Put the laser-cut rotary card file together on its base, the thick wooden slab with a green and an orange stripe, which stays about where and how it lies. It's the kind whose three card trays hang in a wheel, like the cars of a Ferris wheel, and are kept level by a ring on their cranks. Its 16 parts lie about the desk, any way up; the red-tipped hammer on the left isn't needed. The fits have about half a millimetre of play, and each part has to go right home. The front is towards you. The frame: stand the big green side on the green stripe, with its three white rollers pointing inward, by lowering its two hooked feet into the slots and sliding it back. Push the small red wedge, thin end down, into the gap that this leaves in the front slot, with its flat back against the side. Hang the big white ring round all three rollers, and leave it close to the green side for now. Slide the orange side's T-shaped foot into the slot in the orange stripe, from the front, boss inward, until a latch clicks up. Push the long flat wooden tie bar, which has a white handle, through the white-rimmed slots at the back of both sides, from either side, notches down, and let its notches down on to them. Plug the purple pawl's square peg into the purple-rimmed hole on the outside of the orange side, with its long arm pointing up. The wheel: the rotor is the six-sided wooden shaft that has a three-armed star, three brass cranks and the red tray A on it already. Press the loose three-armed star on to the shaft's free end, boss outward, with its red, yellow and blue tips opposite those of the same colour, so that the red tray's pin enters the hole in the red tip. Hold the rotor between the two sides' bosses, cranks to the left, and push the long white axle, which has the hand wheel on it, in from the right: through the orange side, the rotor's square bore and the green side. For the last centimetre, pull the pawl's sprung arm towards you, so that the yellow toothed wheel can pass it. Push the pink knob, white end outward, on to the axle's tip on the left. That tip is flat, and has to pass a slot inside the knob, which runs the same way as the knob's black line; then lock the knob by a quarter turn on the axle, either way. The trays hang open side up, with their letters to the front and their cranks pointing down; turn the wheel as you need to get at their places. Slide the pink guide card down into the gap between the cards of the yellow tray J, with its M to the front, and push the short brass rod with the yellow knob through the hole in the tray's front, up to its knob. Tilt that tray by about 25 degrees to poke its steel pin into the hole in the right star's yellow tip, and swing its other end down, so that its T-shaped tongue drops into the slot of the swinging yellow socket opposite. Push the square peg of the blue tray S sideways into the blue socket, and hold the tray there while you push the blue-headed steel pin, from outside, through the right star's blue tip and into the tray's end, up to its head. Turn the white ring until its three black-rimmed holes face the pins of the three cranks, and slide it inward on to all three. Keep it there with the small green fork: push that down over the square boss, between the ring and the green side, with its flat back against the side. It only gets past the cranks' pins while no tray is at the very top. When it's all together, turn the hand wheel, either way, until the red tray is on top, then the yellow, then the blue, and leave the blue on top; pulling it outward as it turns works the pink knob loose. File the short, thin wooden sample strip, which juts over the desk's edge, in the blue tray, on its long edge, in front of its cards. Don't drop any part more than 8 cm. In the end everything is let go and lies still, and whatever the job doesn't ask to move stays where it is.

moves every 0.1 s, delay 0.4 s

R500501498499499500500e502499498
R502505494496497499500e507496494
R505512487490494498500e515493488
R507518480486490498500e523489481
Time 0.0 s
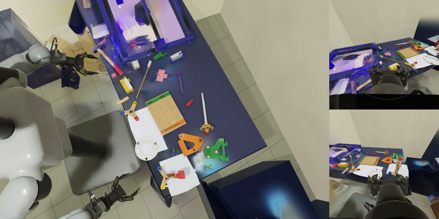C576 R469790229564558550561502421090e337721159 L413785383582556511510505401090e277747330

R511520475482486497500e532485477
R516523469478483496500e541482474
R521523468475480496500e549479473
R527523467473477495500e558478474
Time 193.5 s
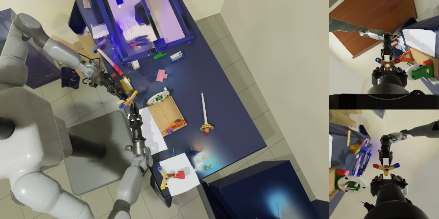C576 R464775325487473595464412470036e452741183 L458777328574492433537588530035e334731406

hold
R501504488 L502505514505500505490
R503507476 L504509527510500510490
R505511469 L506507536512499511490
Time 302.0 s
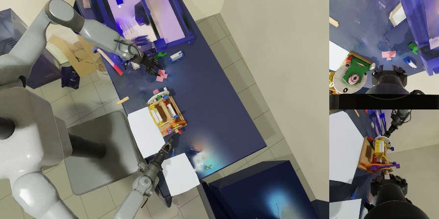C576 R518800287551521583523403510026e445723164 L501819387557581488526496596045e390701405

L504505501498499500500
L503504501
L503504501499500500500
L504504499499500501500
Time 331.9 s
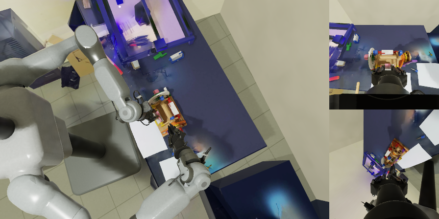C576 R510754293471562573451556433014e463704181 L496796316543588522547500411027e422709376

L500511499
L500507499
L500506499e503495497
L500506499e503494497
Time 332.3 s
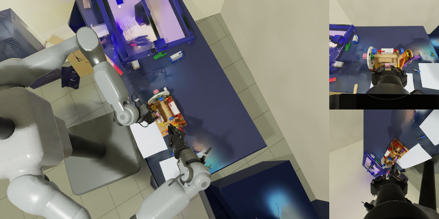C576 R510754293471562573451556433014e463704181 L496801315545586523546500411027e422709375

L501505499
L501505499
L500506499
L500505499
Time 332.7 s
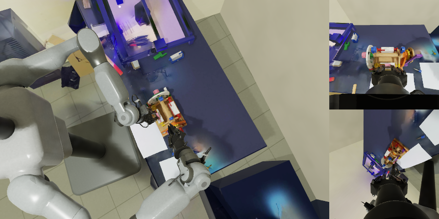C576 R510754293471562573451556433014e463704181 L496804315544587523546500411027e423709375

L500502499
hold
hold
hold
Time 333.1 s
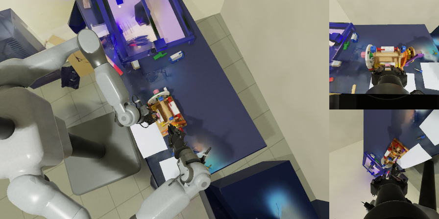C576 R510754293471562573451556433014e463704181 L496806315545586523546500411027e423709374

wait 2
R507510493500507503515
R515521485501514505515
R510519485500510504510
R509520484500511505500
R514521485502515506500
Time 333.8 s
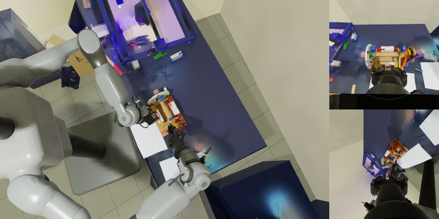C576 R511754293472562574450556434016e462705181 L496806315545586523546500411027e423709374

R509519484501510504500
R508520484501510504500
R514520485502514505500
R508519485500510505500
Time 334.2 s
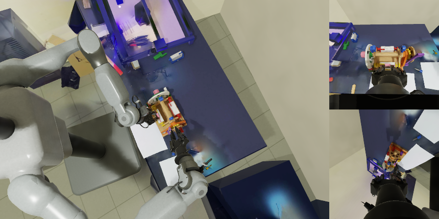C576 R517761289482559579435553445028e459707176 L496806315545586523546500411027e423709374

R508519485501510505500
R514520485502514506500
R508519486501510505500
R508519486501510504500
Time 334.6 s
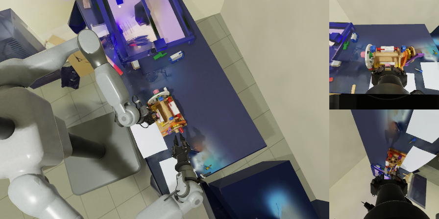C576 R522769282492557582424550458028e455709170 L496806315545586523546500411027e423709374

R514521485502514505500
R508518486500510505500
R507519486501510505500
R514520485502515505500
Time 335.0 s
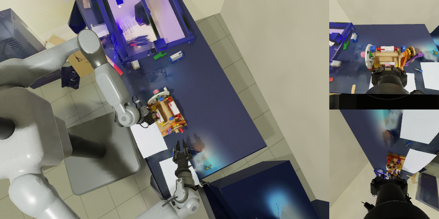C576 R527776278503554584415545473028e451711167 L496806315545586523546500411027e423709374

R508519486500510504500
R506519486501509505500
R514521485502514506500
R510519485500511504500
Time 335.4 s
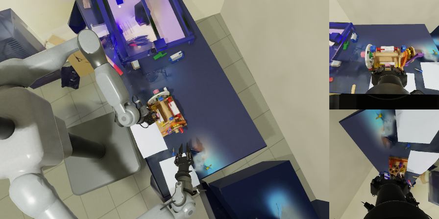C576 R532782273513553584409540488028e449712165 L496806315545586523546500411027e423709374

R508519486501510504500
R514521484502514506500
R508519486501510505500
R509519486501510504500
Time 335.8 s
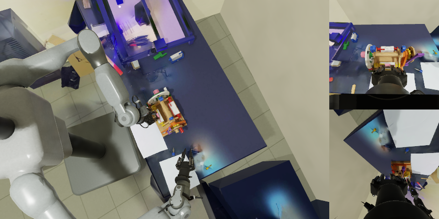C576 R537790267523554581406534504028e447713163 L496806315545586523546500411028e423709374

R515522483502515505500
R509518487500510504500
R507519487500510505500
R515521484502515506500
